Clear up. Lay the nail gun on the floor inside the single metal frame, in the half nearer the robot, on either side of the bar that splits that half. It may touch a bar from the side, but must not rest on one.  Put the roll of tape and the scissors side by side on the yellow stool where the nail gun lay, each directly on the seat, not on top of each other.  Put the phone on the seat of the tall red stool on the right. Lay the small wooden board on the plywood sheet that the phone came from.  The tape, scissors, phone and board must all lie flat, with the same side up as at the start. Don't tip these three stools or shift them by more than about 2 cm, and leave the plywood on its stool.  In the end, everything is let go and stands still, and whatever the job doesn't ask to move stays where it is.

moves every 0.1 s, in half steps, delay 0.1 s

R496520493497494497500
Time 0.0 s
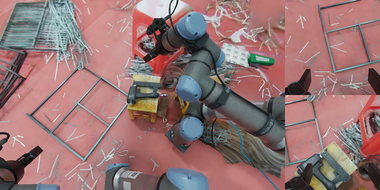C567 R512648367466587537573499568087 L394651250467588533573502568087

R493540487493488493500
R486580474487476487500
R483602469483468483500
R478626460480462477500
R478628460480460477500
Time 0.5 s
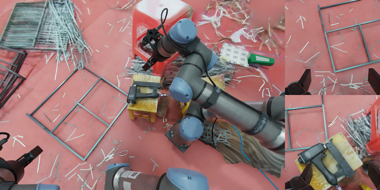C567 R509665361470593522559500581087 L394651250467588533573502568087

R476634459483458474489
R476632459483458474489
R476634459486458472483
R476634459486460472493
R479628462492460472487
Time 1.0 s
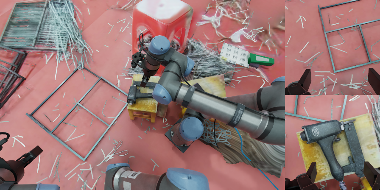C567 R504693353485599504533502595073 L394651250467588533573502568087

R482620465492464472493
R489592477496472479494
R494570489496478484500
R497534497499488493500
R499514499499494496500
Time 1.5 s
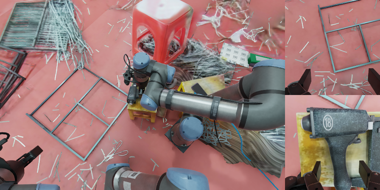C567 R501716347503600497509503600063 L394651250467588533573502568087

hold
hold
hold
hold
R497516500
R496532501
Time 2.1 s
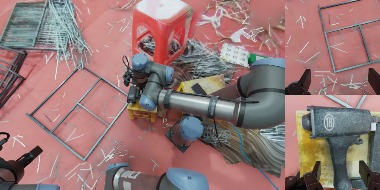C567 R501716347504600497509503600063 L394651250467588533573502568087

R497548500
R499548501
R501548501
R501546501
R503538500
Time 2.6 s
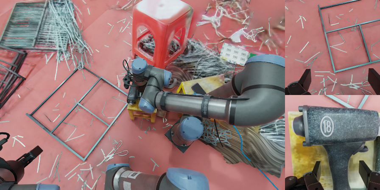C567 R501725347504600497508503600063 L394651250467588533573502568087

R503530500
R501524499
R501524499
R500514500500502500460
R501504501500502500460
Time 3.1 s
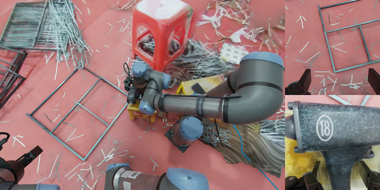C567 R501732347504600497509503600062 L394651250467588533573502568087

R501498501500502500460
R500496500500500500460
R500496500501500501460
R500496500501500501460
hold
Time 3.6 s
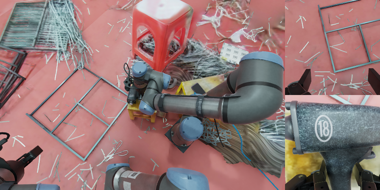C567 R501732347504600497509503600044 L394651250467588533573502568087

hold
hold
R499482501
R499466501
R483446503501502499490
R470438504
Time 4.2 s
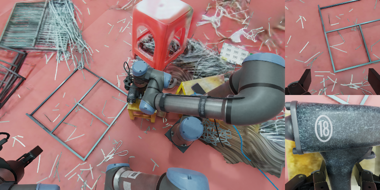C567 R501728347503600497509503600044 L394651250467588533573502568087

R429446511503508494490
R404460516503510489490
R375482522503514486490
R374494523503514486490
R371510523502516487490
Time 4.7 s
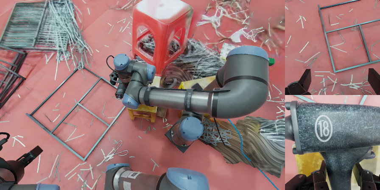C567 R482719351510599499516500599044 L394651250467588533573502568087

R373516522500516486490
R374526520499516487490
R374530520499514487490
R377542520497514489490
R378548522497516489460
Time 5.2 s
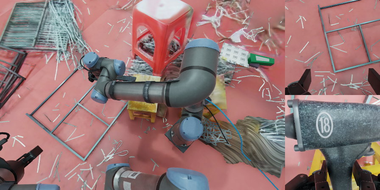C567 R450724356520598496529497596042 L394651250467588533573502568087

R387564519497516494460
R391572518500516497460
R407590513501512504490
R414600515503512509490
R433614512503508514490
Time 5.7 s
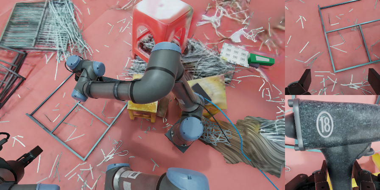C567 R428739360521598494539497592041 L394651250467588533573502568087

R438618511504506516490
R448624510506504517490
R450626510506504517490
R460620508507504516490
R467610507506504514490
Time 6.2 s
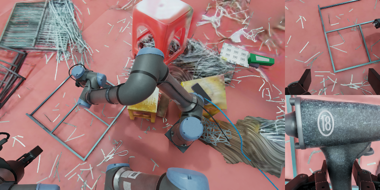C567 R413769363506600498544500590041 L394651250467588533573502568087

R483586503506502511490
R491566503503502509490
R500534500
R500516500
hold
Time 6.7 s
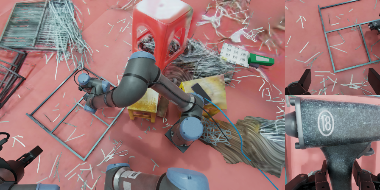C567 R410782363500600500545500589041 L394651250467588533573502568087

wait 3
R500518500506500506490
R500536500510502513490
R501560501510502510490
R500570500
R500564500
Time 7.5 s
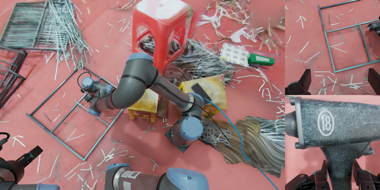C567 R411791363495600504546498589041 L394651250467588533573502568087

R497546500
R497526500
R497518500
R497510500
R497506500
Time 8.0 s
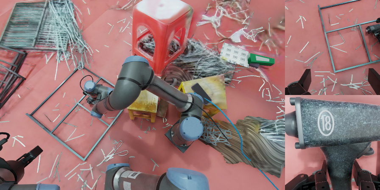C567 R411798363495600504546498589041 L394651250467588533573502568087

R497500500500500500520
R496500501500500500520
R497500500500500500520
R500500500500500500514
hold
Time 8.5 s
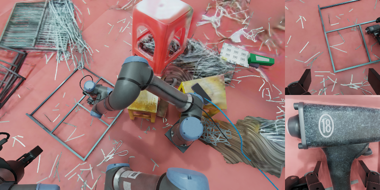C567 R410798363495600505546498589060 L394651250467588533573502568087

hold
hold
R500482500 L510522501499508499500
R500462500 L518546504496516496500
R501420501 L535588507493532493500
R501392501 L545612509490542490500
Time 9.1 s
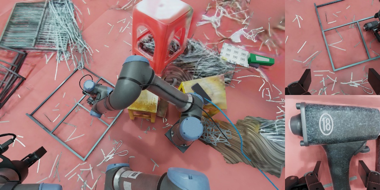C567 R411794363495600504546498589060 L396656251470589534578502563087

R514364506 L558634510489550489500
R527354510499502499500 L558638510487552490500
R541348516 L561642510486552491500
R542348517499504499500 L558642510484552493500
R545348517 L558642510484552493500
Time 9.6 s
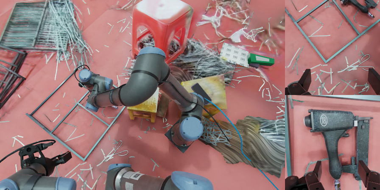C567 R416764365496600504547498588060 L409686253490594532596500529087

R545348517497504500500 L558642510486552494500
R547350516497504500500 L558642510484552496490
R545350517497504497500 L558642510483550497490
R545348517 L557642509483550500485
R547346519499504499500 L558642508484550498495
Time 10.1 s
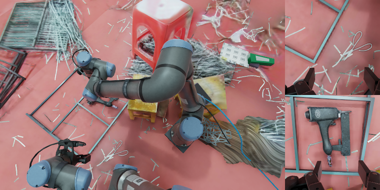C567 R427727369498600502549499587060 L423722256506598519599497485077

R547348519 L557642506484552501490
R545348517497504500500 L557644506484552501494
R545348517499504499500 L555644507484550504489
R545348517 L555642507486548506494
R544354516499504499500 L555642505487548507489
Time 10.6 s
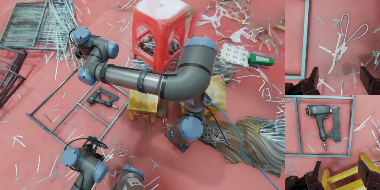C567 R437696372500600501552499586060 L434751257509599506587495451064

R544360516 L555642499490548507494
R535390513 L550640496494546508494
R527416510 L544634493499544510500
R513458504 L530606493501536507500
R506478503 L517580494503528506500
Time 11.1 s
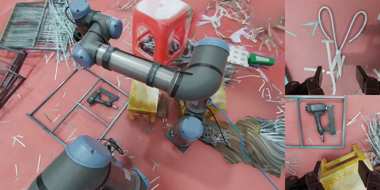C567 R445670375500600500553500585060 L445785257501600499562498421055

R501496501 L504538499503514503500
R501496501 L504516499
hold
hold
hold
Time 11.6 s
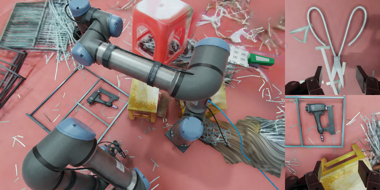C567 R445670375500600500553500585060 L446790257500600500557500418055

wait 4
L500522500
L497542500
L497556500
L497552500
L499540501
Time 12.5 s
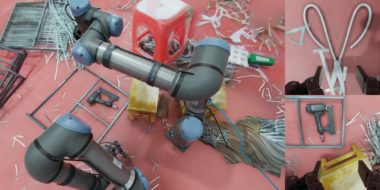C567 R445670375500600500553500585060 L446796257500600500557500418055

L499528501
L499512501500498500460
L500506500500498500460
L497502500500500500460
L497502500500500500462
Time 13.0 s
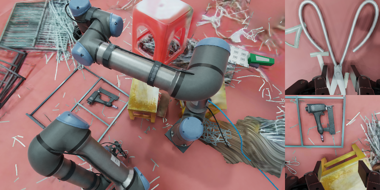C567 R445670375500600500553500585060 L446801257500600500558500418031

L499502501500500500477
L500502500500500500485
L500502500500500500486
L500502500500500500486
hold
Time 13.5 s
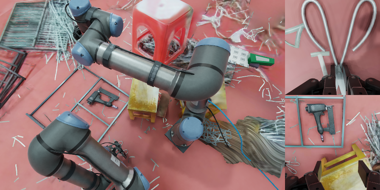C567 R445670375500600500553500585060 L446801257500600500558500418015

hold
L500486500
L500468500
L504432513499504499490
L508410526499508499487
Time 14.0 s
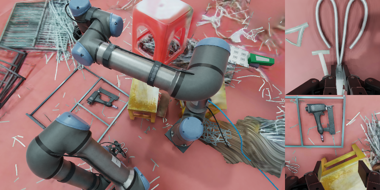C567 R445670375500600500553500585060 L446797257501600500558500418013

L518388555499514499488
L525384571497516497488
L530378585499520499490
L535378581500520497490
L540378575503522497490
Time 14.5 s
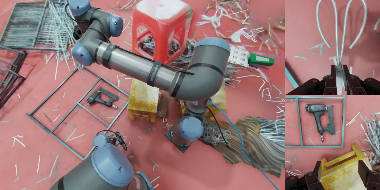C567 R445670375500600500553500585061 L451772271503600498548497412013

L542378574503522494490
L545378571503524494490
L543378572503524494490
L546380575504526496490
L549382578503526494490
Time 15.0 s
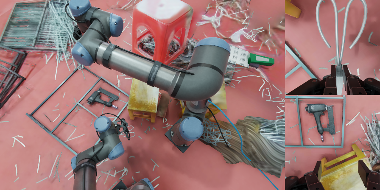C567 R445670375500600500553500585061 L462742289507600499529497404012

L557392587503530494490
L562402591503532494490
L571422601501532499490
L574436607500530500490
L578458617500524503490
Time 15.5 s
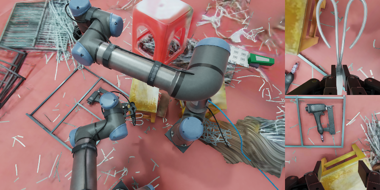C567 R445670375500600500553500585061 L475722308510600498508498400012

L578472619499522504490
L576484617499518507490
L571486609499518507490
L550502580500516506490
L534516554501514504490
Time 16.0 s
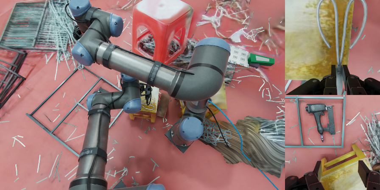C567 R445670375500600500553500585061 L494717335505600497491497400012

L513518521500508503490
L506508511
hold
hold
hold
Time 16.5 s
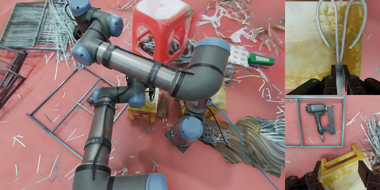C567 R445670375500600500553500585061 L496719338504600496488497401012

L497522503500498497490
L499542504500494494490
L499556501500494494490
L499554499
L499540499
L497528500
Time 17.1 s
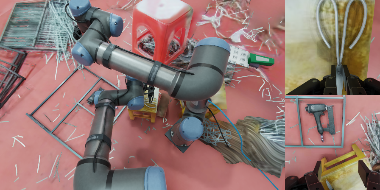C567 R445670375500600500553500585061 L496729338506600497490497401012

L499512501
L499508499
L499504499499500499520
L499504499499500499520
L499502499500500500520
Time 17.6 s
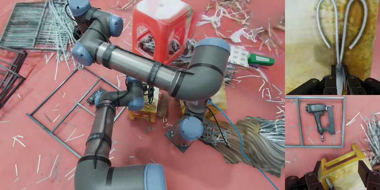C567 R445670375500600500553500585061 L495730338507600496490497401017

L499500501500500500510
hold
hold
hold
hold
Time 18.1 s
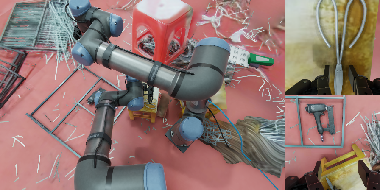C567 R445670375500600500553500585061 L495731338507600496490497401032

L500484500
L500466500
R521512504500494500500 L499446490
R542524509500486503500 L497442480
R583546516501472507500 L489456443503500503500
R607558521503462509500 L485474414504500504500
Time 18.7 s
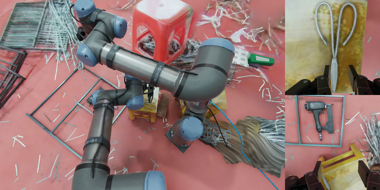C567 R450673377499600501548500588061 L495722336507600496490497401032

R630570524504454510500 L478490378504500507500
R631572525503452511500 L476496367503500506500
R634574525500452511500 L474512363503500506500
R633574526500452511500 L476520370503500506500
R634574525500452511500 L482526402503500506500
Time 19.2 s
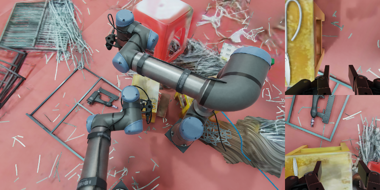C567 R482690383489599500510501599061 L490722305502600499490499400032

R634574525500452511500 L486524429
R633572524499452510500 L495514469
R634574525499452510500 L497506486
R633576524496452510500
R631578525496452510500
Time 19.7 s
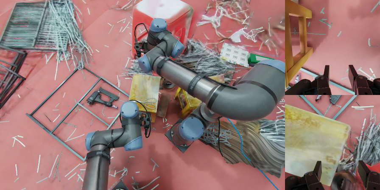C567 R510705388483598494476501597061 L488725297501600500490500400032

R629584525493454510500
R626590525494454508500
R620600525493456510500
R613606523494456508500
R602616523494460508500
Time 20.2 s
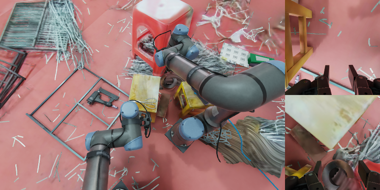C567 R541727395479596482440502580061 L488725297500600500490500400032

R593624520493462507500
R585632520493466507500
R580634519493468507500
R576636520494468506500
R575638519494468506500
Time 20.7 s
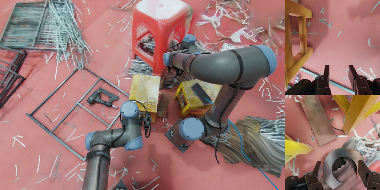C567 R559753399480594472422501562061 L488725297500600500490500400032

R565636517494470506500
R555634513493470507500
R535608507493476504500
R520584503494482503500
R506542500499492501500
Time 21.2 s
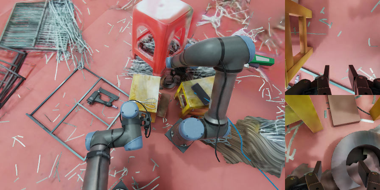C567 R571781402483592464410500543061 L488725297500600500490500400032

R501520499
hold
hold
hold
R499516499
R496530499
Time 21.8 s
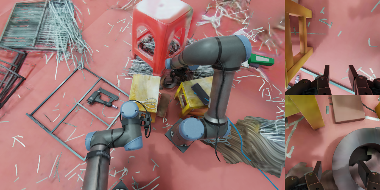C567 R572785402483591463409500541061 L488725297500600500490500400032

R496540499
R496540499
R499534499
R500526500
R499520501
